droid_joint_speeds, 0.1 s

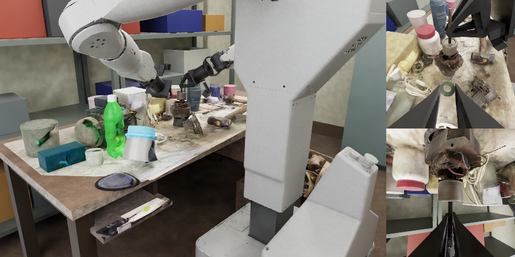R joints -48 -49 89 117 103 6 53, 519 -46 190, 80 27 -54, -31 95 2, 8. L joints 51 60 -87 -108 49 12 17, 485 73 167, 25 -78 -57, -95 -31 -1, 25. Camera -489 942 463, 65 -69 -32, -73 -69 0

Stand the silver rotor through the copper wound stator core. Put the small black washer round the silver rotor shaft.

[0.00, 0.00, 0.00, -0.01, 0.01, -0.01, -0.02, 1.00, 0.00, 0.00, 0.00, 0.00, 0.00, 0.00, 0.00, 0.76]
